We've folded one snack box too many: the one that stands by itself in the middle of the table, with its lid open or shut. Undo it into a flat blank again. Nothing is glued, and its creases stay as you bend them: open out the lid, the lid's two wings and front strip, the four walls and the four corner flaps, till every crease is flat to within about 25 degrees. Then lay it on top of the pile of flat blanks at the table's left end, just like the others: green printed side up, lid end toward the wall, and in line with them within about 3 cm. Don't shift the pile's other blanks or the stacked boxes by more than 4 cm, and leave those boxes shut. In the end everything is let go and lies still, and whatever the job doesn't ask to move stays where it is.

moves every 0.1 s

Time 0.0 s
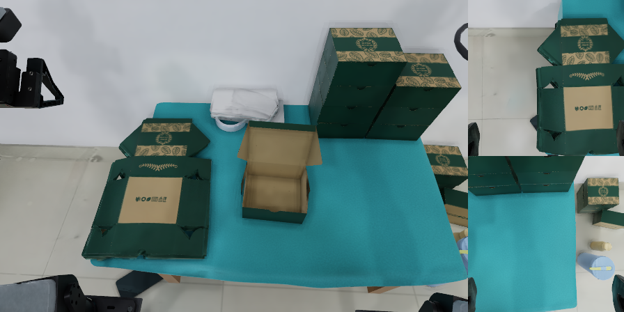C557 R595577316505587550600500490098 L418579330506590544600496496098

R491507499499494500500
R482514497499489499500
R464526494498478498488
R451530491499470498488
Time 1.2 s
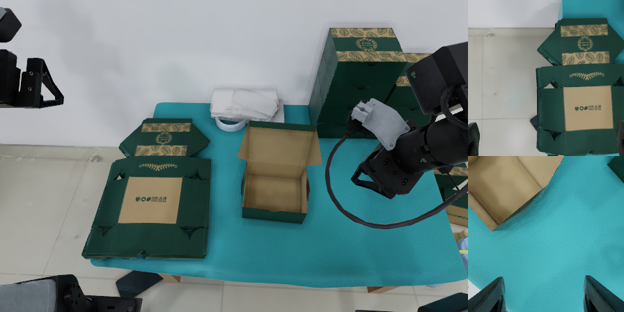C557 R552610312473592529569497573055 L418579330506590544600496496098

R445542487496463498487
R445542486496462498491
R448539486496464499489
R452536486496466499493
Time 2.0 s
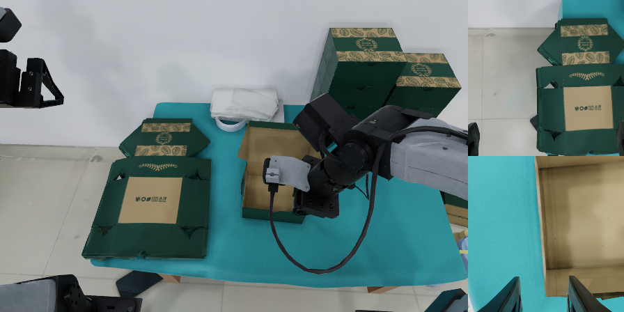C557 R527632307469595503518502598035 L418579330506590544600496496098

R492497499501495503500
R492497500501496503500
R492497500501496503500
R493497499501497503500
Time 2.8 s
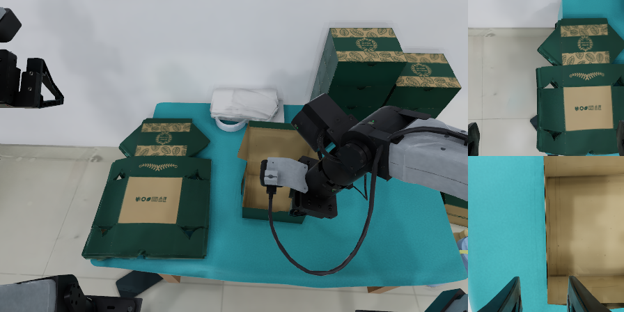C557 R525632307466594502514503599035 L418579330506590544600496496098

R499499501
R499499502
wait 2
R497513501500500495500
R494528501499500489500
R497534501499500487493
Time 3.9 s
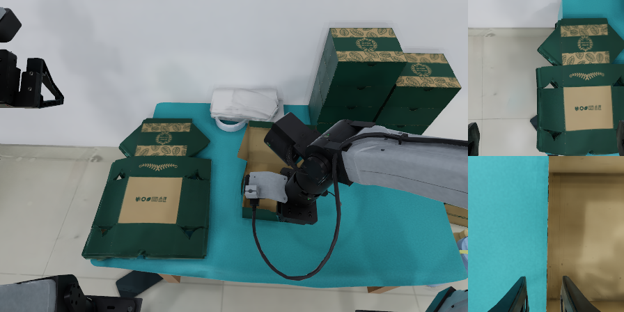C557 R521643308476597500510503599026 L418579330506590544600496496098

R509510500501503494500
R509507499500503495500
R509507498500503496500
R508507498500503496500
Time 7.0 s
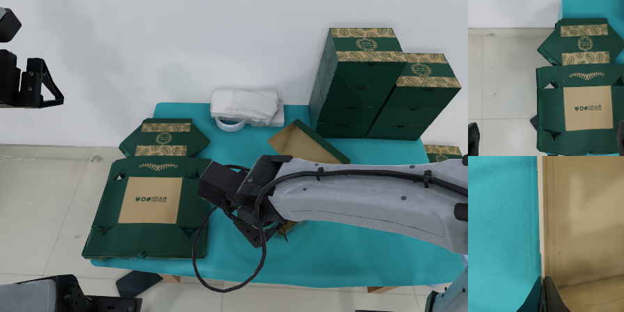C557 R514645304515595526578472556002 L418579330506590544600496496098

R487499517511541495499
R486499516510540496499
R485499516510538496499
R484499515509536496499
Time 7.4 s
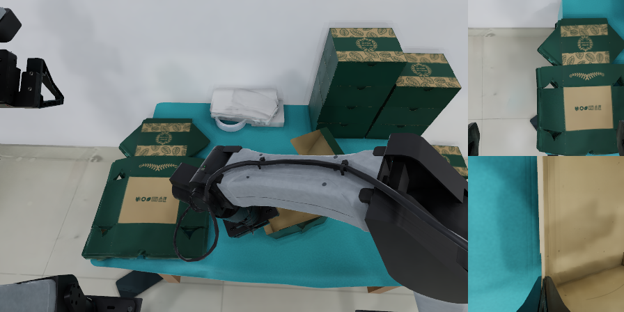C557 R512645305534592522588461527002 L418579330506590544600496496098

R484499515509534497499
R485500514508530498499
R486500514507527500499
R489500511506519502499
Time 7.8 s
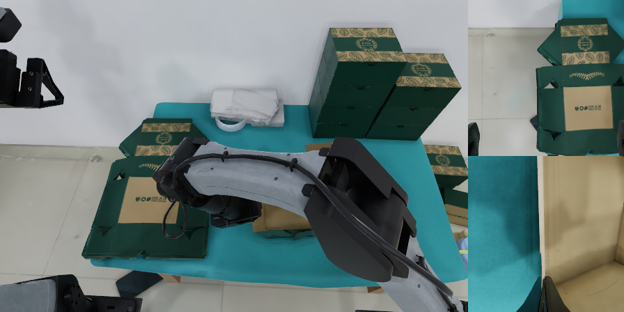C557 R508645307548586514587451498002 L418579330506590544600496496098

R492501509505512504499
R494501508504508504499 L511506500498501497500
R494501508502506504499 L522513500496502494500
R488506509502505504524 L541525500492504489500
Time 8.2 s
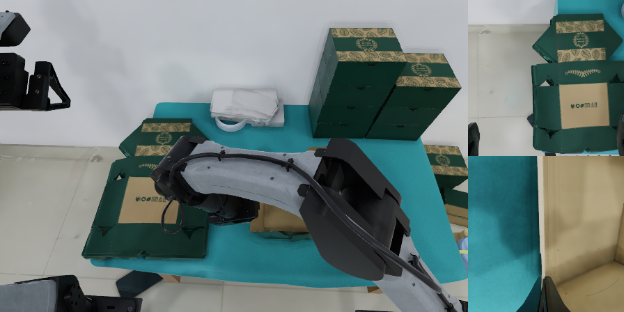C557 R506645307548586514588452492006 L422582329509591541600493494098

R482510509502504503524 L555533500490505484500
R478512508504502513523 L563537500489504481500
R475509507506501523509 L566538500488503479500
R481505501509499528507 L567538499486503478500
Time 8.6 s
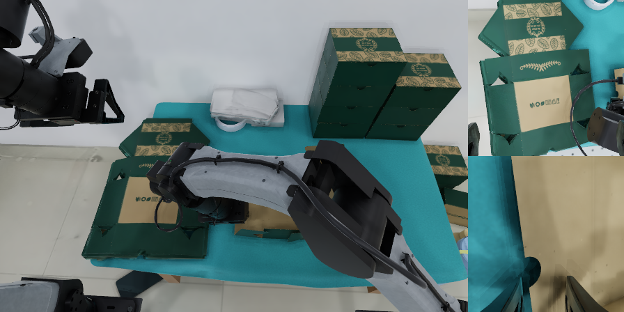C557 R499653310534592519594468487033 L441593330526592530596477487098

R488495495511498530500 L568538497485503478500
R494492484517497524500 L568538496484503478500
R500489474521497516500 L568537495484504478500
R500488463527496508500 L568537494483504478500
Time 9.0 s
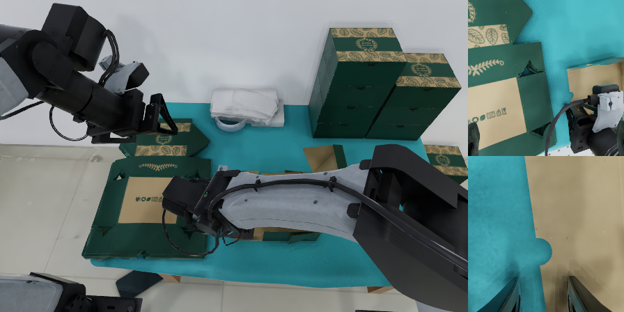C557 R496655307509594534599496486035 L460604331543588518590459486098

R500487461533497504500 L568537492483505479500
R502491469532499502494 L568537490482505479500
R503495477530500502494 L568537490481505479500
R504499489522502502500 L562534489481505480500
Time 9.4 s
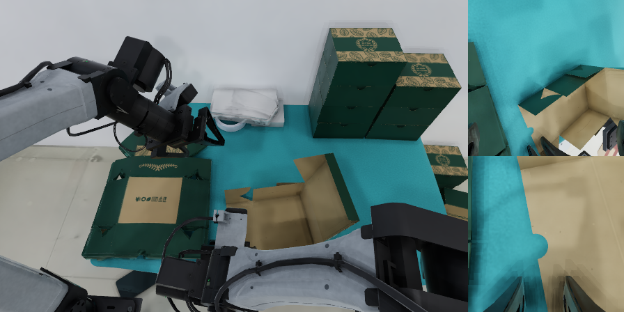C557 R494655293503577564600502494030 L484619331563577502577437486098

R504502495514502502500 L557531488482505482500
R505505502509502501500 L545523488484504485500
R506507502505502499500 L536518488486503488500
R506507502503501498500 L521510489489502492500
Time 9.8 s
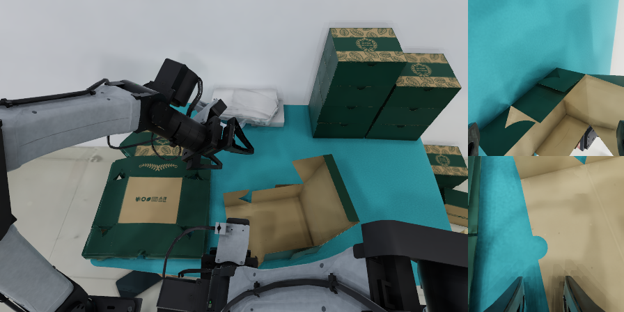C557 R494655292501571570600506492030 L498626330573567491567426492098

R506507501502501498500 L511504490492501496500
R506507501 L505501493495501497500
R506507501 L504501495497501498500
R506507501 L504501495497502498500
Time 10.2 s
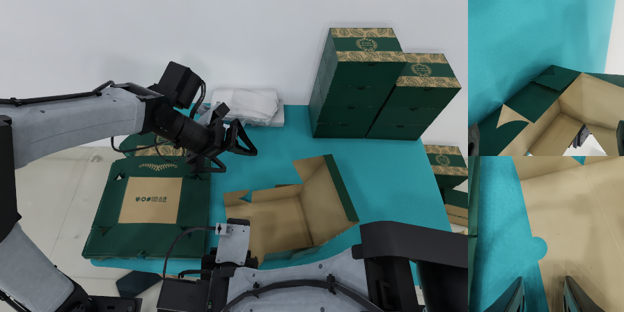C557 R494655292501571571599506492030 L499627329574566489566425494098

R506508501 L503502495498502498500
R505507500 L503502496
R505507500 L502501497
R505507500 L501501498
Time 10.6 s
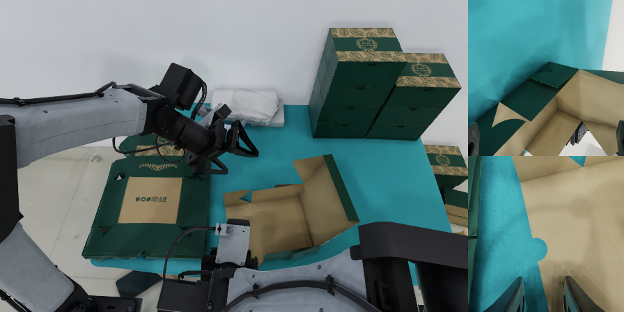C557 R494655292502570572599506492030 L500627328575564487564424495098

R505507500
R505507500
R505507500
R505507500
R505507500
R505507500 L503495492500489500500
R505507500 L507489482500479500500
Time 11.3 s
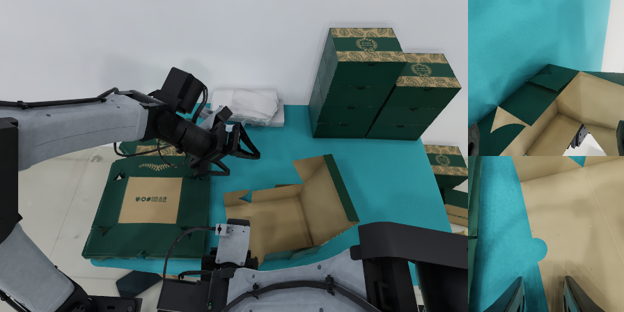C557 R494655292502570572599506492030 L501628326577563490563423495098

R505507500 L507487467497475502500
R505507500 L506484466498475502500
R505507500 L501501473497480503500
R505507500 L498516479497484503500
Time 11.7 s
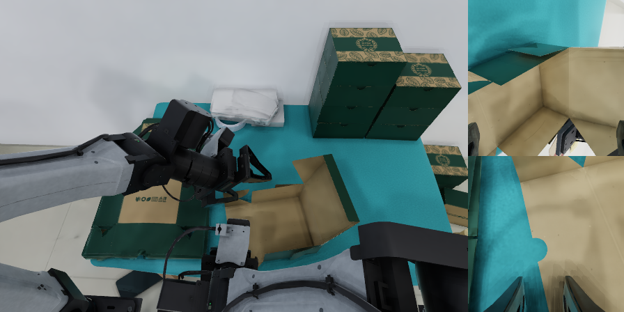C557 R494655292502570572599506492030 L505627312578563500563422505098

R505507500 L496527495498488503500
R505507500 L495530505499491502500
R505507500 L493523527500493502500
R505507500 L489522538499495503500
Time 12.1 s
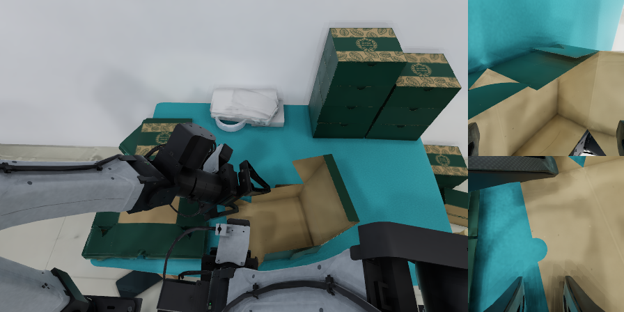C557 R494655292502570572599506492030 L505635311577564503563423511098

R505507500 L491514542501496502500
R505507500 L498503541505499498500
R505507500 L502501530506501497500
R505507499 L501503522506501498500
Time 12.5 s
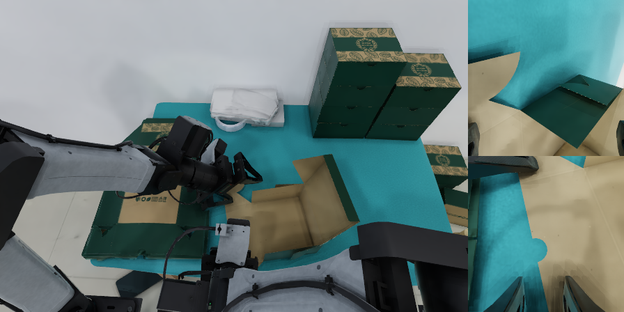C557 R494655292502569572600506492030 L502644321575566504565425515098

R505507499 L501503515505501499500
R505507499 L501503513504500499500
R505507499 L499503512503499500500
R505507499 L497503511502498502500
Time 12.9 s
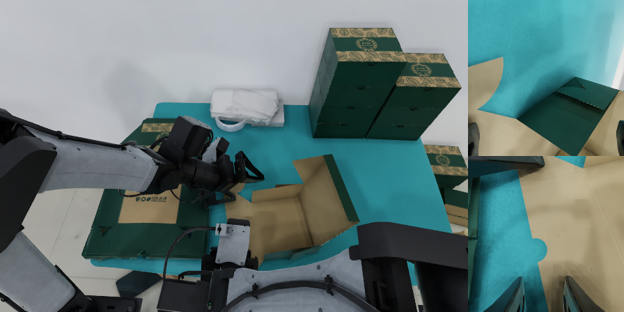C557 R494655292502569572600506492030 L503644322578563504562423512098

R505507499 L497504510502498502500
R505507499 L497503510502498502500
R505507499 L496504510502498502500
R505507499 L496504510502498503500
R505507499 L496504510502498503500
R505507499 L497503508502498503500
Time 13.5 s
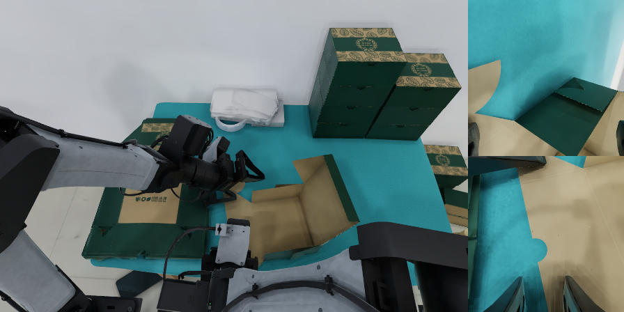C557 R494655292502569572600506492030 L504644323578562503562422511098

R505507499 L496503507502497503500
R505507499 L496503507502497503500
R505507499 L496503507502497503500
R505507502 L497505509502498503500
R506507505499502498500 L499506512502500502500
R506507513498505498500 L503506518502503502500
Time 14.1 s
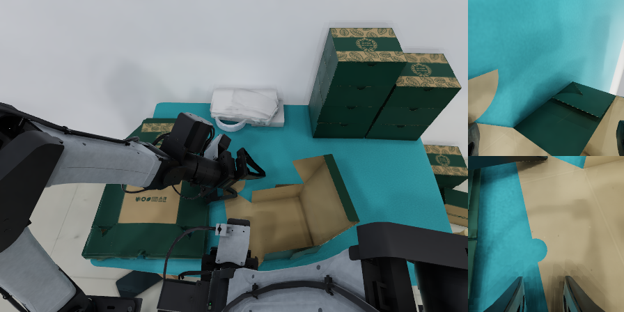C557 R494655293502569572599506492030 L505644325578562503562422510098

R507507519498507498500 L506506521501505502500
R507507527498510498500 L509506523501508502500
R508507531497512499500 L511506523501509502500
R508507530497512499500 L512506521502510501500
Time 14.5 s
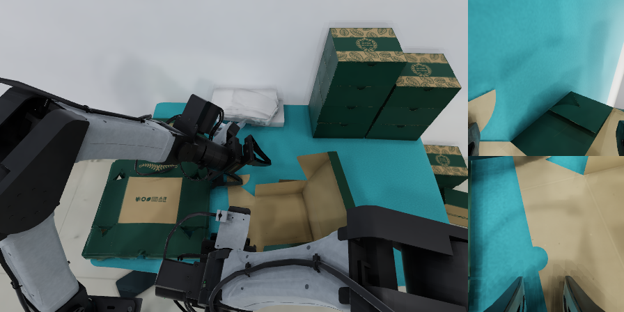C557 R495655300508568573598506483030 L509643333577563497563423507098

R509507528497511499500 L512506519502510501500
R507507522497508499500 L508506513502508501500
R507508517497507499500 L506506509502506501500
R506508511496505499500 L502507504501504501500
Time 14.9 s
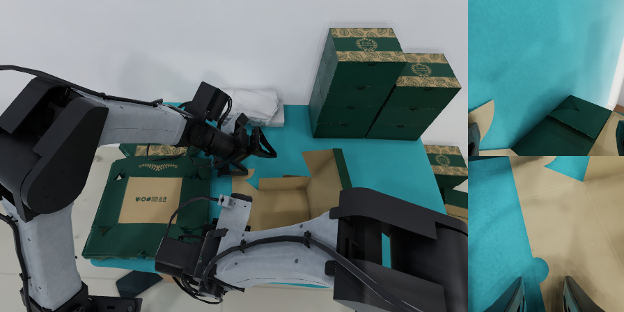C557 R496655306513568572597506477030 L511643338577563492564423501098

R505508507496504499500 L501507501
R505496505496503499500 L499507499
R504484504496502499500 L499507499
R502483491497491500500 L499507499
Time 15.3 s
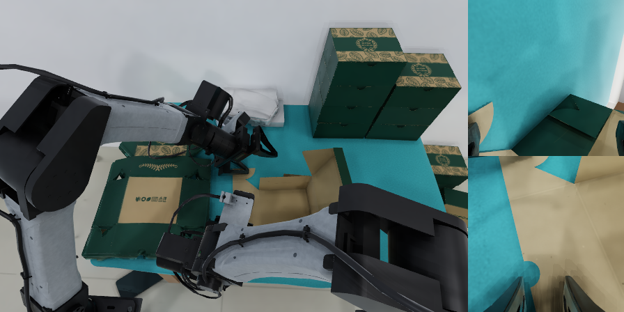C557 R498655306517569570597502475030 L512643338577563491563422499098

R495482478499479503500 L499507499
R496483467499476502500 L499507499
R495486459499477499500 L499507499
R493491464500486500500 L499507499
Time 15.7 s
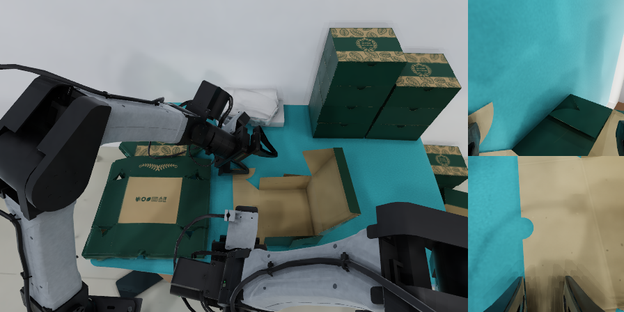C557 R499655296503571571600502494030 L512643338577563491563422499098

R493493470501492501500 L499507499
R494496481501497503500 L498507499
R496501487500499503500 L498507499
R499504494 L498507499
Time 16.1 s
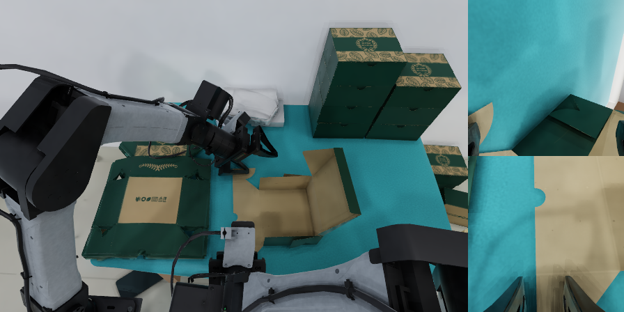C557 R497655291499570571600503499030 L512643339577563491563422499098

R501508495 L498507498
R501508496 L498507499
R501507495 L498507499
R501507495 L498507499
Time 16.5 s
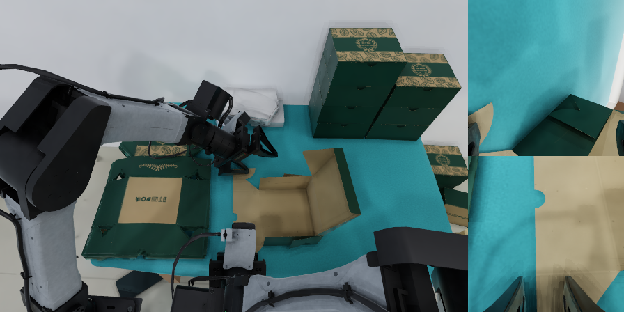C557 R497655291498568573600504499030 L512643339577563491563422499098

R501507496 L498507499
R501507496 L498507499
R501507495 L498507499
R501507495 L498507499
R501507496 L498507499
R501507496 L498495499
R501507495 L498483499
R501507495 L492467482500495494500
R501508496 L486452465502491485500
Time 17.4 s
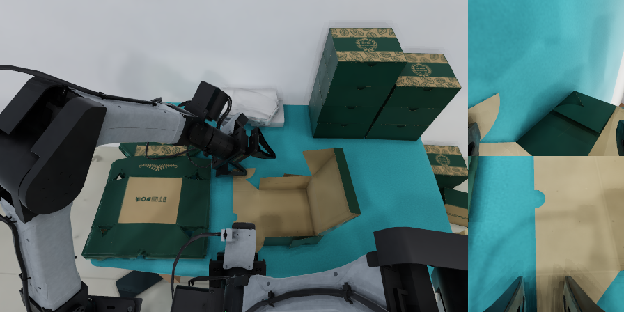C557 R497655291498568573600504499030 L510642336577563493564423500098

R501507496 L497438447500492475500
R501507496 L513431440497495468500
R501507495 L538442440492499466500
R501507495 L554456440487503467500
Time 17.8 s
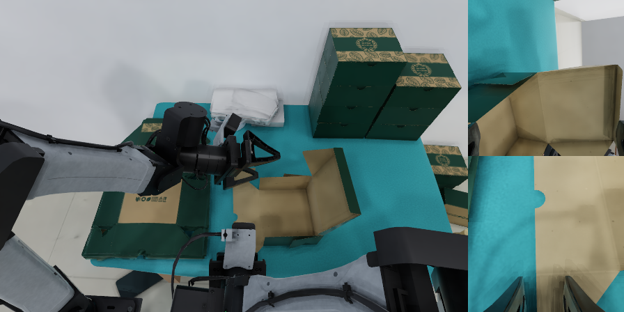C557 R497655291498568573600504499030 L516622322595531504531405490098

R501508495 L560475458484503476500
R501507495 L558495476482502487500
R501507495 L555502492485499497500
R501507496 L557488500493498498500
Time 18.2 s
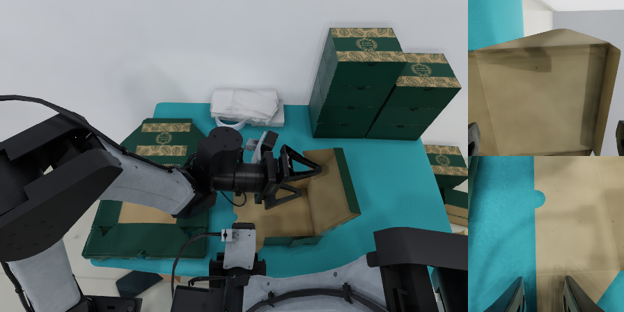C557 R497655291498568573600504499030 L532623314598519498519402502098

R501507496 L555483501497499501500
R501508495 L553488500499499505500
R501507495 L554493500499499509500
R501507496 L557494499501500510500
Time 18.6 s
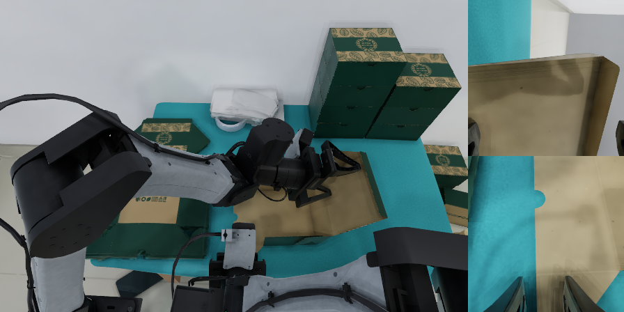C557 R497655291498568573600504499030 L552625315595532498532406508098

R501507496 L558496498503501509500
R501507495 L557499498504501508500
R501508495 L552508498504501507500
R501508496 L547513498503501506500
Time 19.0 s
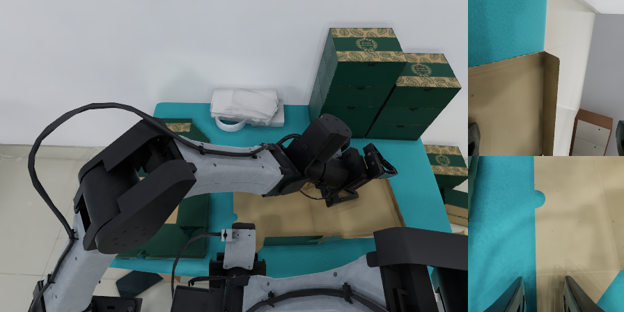C557 R497655291498568573600504499030 L568630316589545497545411507098

R501507495 L539517497503501504500
R501507495 L535518497502501502500
R501507496 L528513495
R501507496 L524508494
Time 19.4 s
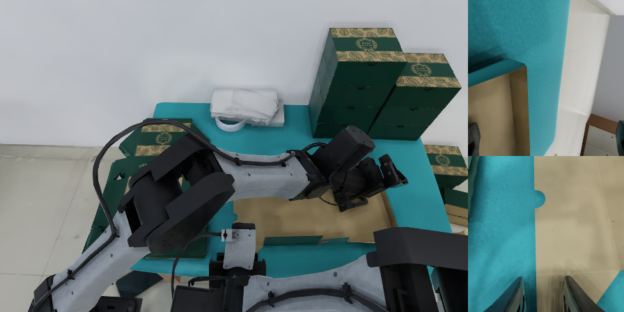C557 R497655291498568573600504499030 L579642317586551499551414506098

R501508495497499500500 L516498493501502497500
R501507495497499500500 L511494492501502497500
R501507495497499499500 L507493491
R501507496496500499500 L507493491
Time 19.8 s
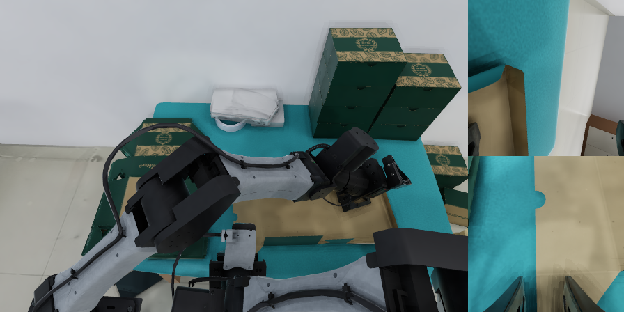C557 R497655291498568574600504499030 L580642317586551499551414505098

R501508495496499499500 L507493491
R501508495496499499500 L507493491
R501508495496499499500 L506493492
R501508495496499499500 L505493494
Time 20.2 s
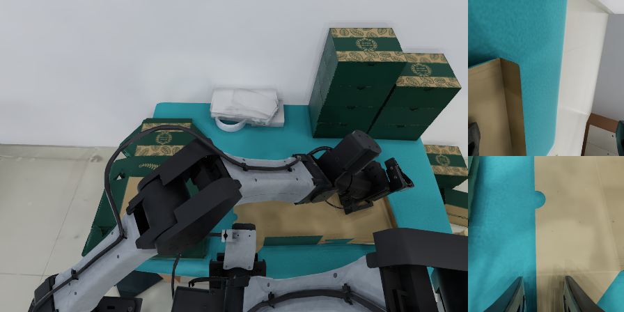C557 R497655291498568574600504499030 L581642315586550498550414504098

R501508495496499499500 L503493498
R501507495496499499500 L502494500
R501508495496500499500 L501496501
R501508495496499499500 L500497501
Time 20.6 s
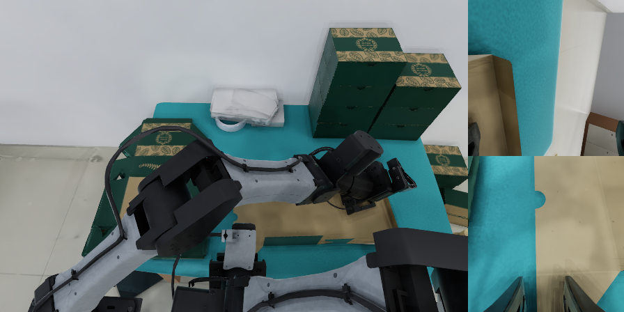C557 R497655291498568574600504499030 L582641315587549498549413504098

R501508495496499499500 L500497501
R501508495496499499500 L500498501
R501508495496499499500 L500498501
R501508495496499499500 L500498501
R501508495496499499500 L500498501
R501508495496499499500
R501507495496499499500 L498489500499500501500
R501507495496499499500 L497480499
R501508495496499499500 L488469499499500504500
R501508495496499499500 L480455499500500504500
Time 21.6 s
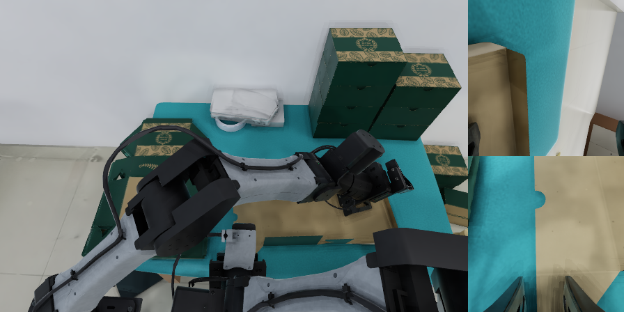C557 R497655291498568574600504499030 L580642314583555497556417506098

R501496495496499499500 L459447499502500506491
R501485495496499499500 L440448502503500509491
R508468486495498499500 L422462504503500512488
R511451478494498500500 L416475505504501513492
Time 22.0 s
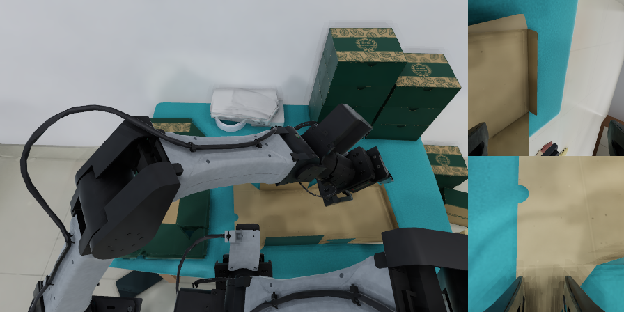C557 R503653288504571571600494499030 L561629314576565497565425508084

R521441475493497504500 L420486501507506515488
R529440476493498507500 L428491498510512516491
R549451485490499508500 L435492496515519516486
R564465493488500506500 L437493496519523515490
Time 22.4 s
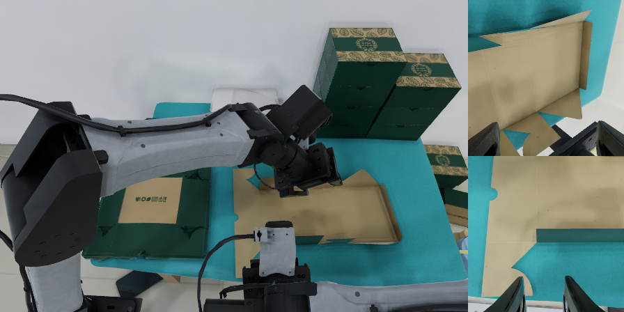C557 R516636281502577564600496501030 L538627313561579494579439496067

R571476500487500504500 L439494497521526515485
R571481505486499503500 L440495498523527516490
R570487516484497501500 L443496498523528517486
R568490525483495501500 L445497498523528518490
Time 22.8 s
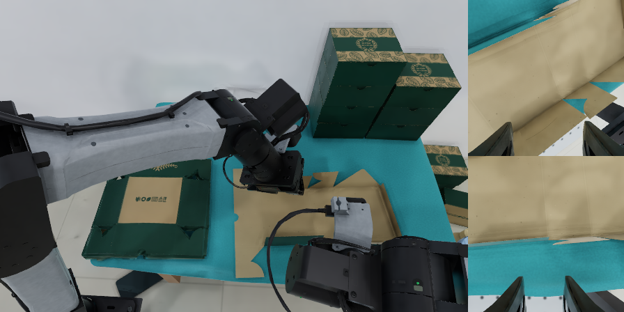C557 R542630285502586551600502492030 L521626310545589494583456466048

R564494532482491499500 L451498498523528518485
R559497534481485498500 L454499498523528518489
R550510539480480498500 L462500496523528518487
R540516547482478501500 L468501494523529517491
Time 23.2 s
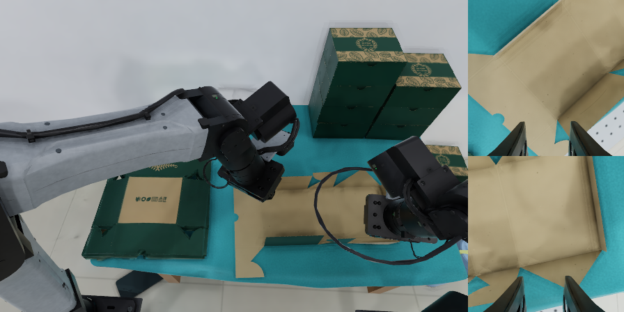C557 R566633298507595530599498484030 L510626310530595504576478438030

R524523544486478503500 L474503489523530515490
R515527537490480504500 L475506485523531513493
R504528524496484505500 L477510484523531511490
R500528519501488504500 L479512484524530511493
